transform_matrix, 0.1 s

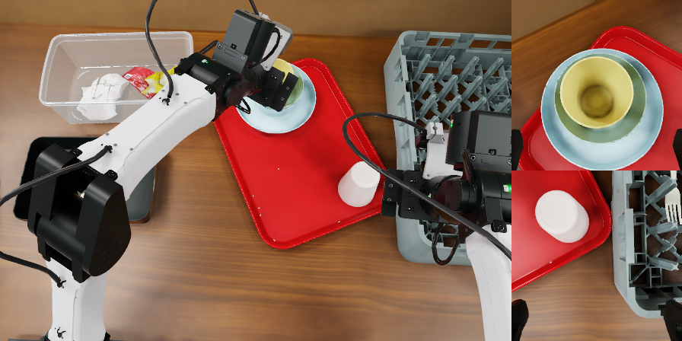R 264 -270 207, 35 -3 -93, -7 -100 0, 88. L 512 -21 174, 63 -28 -73, -47 -88 -7, 95. Camera 27 -31 817, 40 2 -91, 5 -100 0
right matrix: 0.932 -0.074 0.355 0.264 -0.069 -0.997 -0.027 -0.270 0.356 0.001 -0.935 0.207; gripper: 0.088
left matrix: 0.617 -0.473 0.629 0.512 -0.391 -0.878 -0.277 -0.021 0.683 -0.075 -0.727 0.174; gripper: 0.095

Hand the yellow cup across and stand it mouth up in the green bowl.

done
